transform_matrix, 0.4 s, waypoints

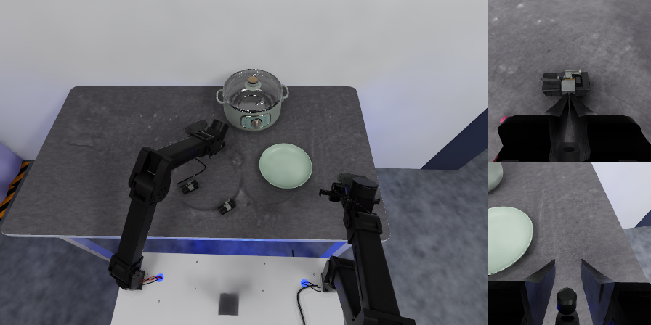R 270 -358 124, 75 -14 -65, -19 -98 0, 31. L 532 145 24, 64 37 -67, 51 -86 1, 2. Camera -122 -44 926, 52 1 -86, 1 -100 -1
right matrix: 0.635 -0.185 0.750 0.270 -0.120 -0.983 -0.141 -0.358 0.763 -0.001 -0.646 0.124; gripper: 0.031
left matrix: 0.568 0.512 0.645 0.532 0.349 -0.859 0.375 0.145 0.745 0.012 -0.666 0.024; gripper: 0.002

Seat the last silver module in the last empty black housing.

right matrix: 0.635 -0.187 0.749 0.270 -0.122 -0.982 -0.142 -0.358 0.763 -0.001 -0.647 0.124; gripper: 0.032
left matrix: 0.578 0.504 0.641 0.532 0.336 -0.863 0.376 0.146 0.744 -0.002 -0.669 0.020; gripper: 0.001
